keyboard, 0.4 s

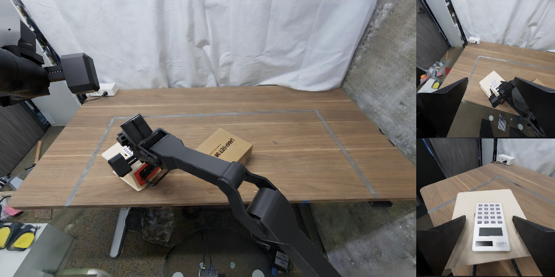R -255 483 417, -61 58 54, 66 0 75, 86. L -301 198 335, -19 64 74, 97 -2 26, 86. Camera 607, -1 72 70, 100 2 0

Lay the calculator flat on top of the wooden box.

R> d16 r43 s15 x1
